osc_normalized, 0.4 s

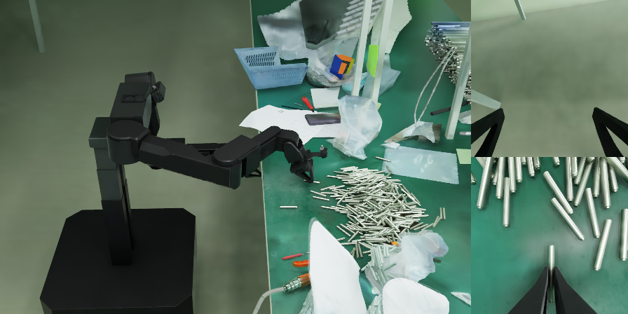R 746 -192 18, 47 -12 -87, -25 -97 0, 6. L 601 283 -261, 82 11 -56, 2 -99 -16, 99. Base. Camera 428 -1786 1212, 3 82 -56, 100 -3 0

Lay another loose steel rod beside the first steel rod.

[-0.253, -0.241, 0.097, -0.002, -0.012, 0.134, 1.00, 0.000, 0.000, 0.000, 0.000, 0.000, 0.000, -0.98, 0.000, 0.000, 0.002]
